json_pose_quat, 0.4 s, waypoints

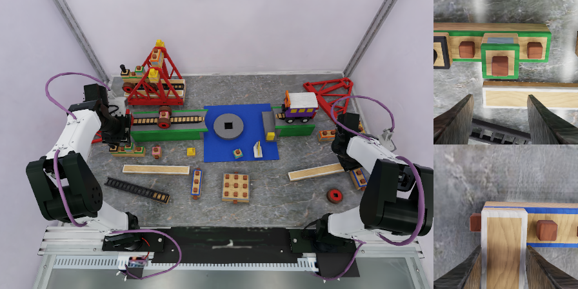R 253 -451 54, 9 -70 -71, -99 -14 1, 31. L 320 371 108, 35 0 -94, -2 -100 -1, 39. Camera -110 4 850, 49 3 -87, 1 -100 -3
{"right": {"position": [0.253, -0.451, 0.054], "rotation": [0.254, 0.700, -0.604, 0.284], "gripper": 0.031}, "left": {"position": [0.320, 0.371, 0.108], "rotation": [0.002, -0.984, 0.008, -0.176], "gripper": 0.039}}

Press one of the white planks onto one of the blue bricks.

{"right": {"position": [0.253, -0.450, 0.053], "rotation": [0.253, 0.700, -0.604, 0.285], "gripper": 0.028}, "left": {"rotation": [0.001, -0.985, 0.007, -0.172]}}
